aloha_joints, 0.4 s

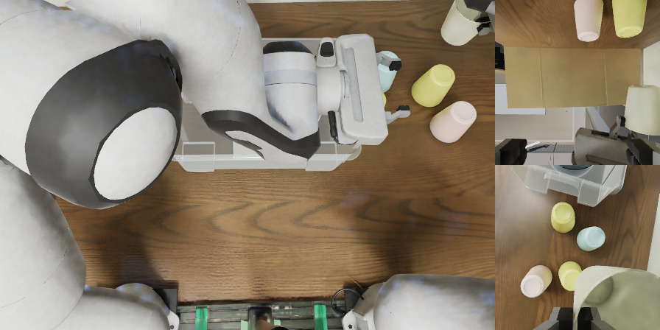R joints -11 -4 -5 -136 5 138 -77, 495 -384 286, 12 3 -99, 97 21 12, 3. L joints -8 23 -32 -130 -122 117 27, 387 -233 254, 4 -100 0, 100 4 0, 78. Camera 30 38 891, 32 -1 -95, 0 -100 1
[-0.146, 0.397, -0.550, -2.270, -2.131, 2.045, 0.469, 1.00, -0.190, -0.061, -0.088, -2.366, 0.089, 2.408, -1.339, 0.04]

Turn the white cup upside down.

[-0.146, 0.397, -0.551, -2.270, -2.132, 2.046, 0.470, 1.00, -0.182, -0.417, -0.064, -2.706, 0.044, 2.398, -1.268, 0.00]
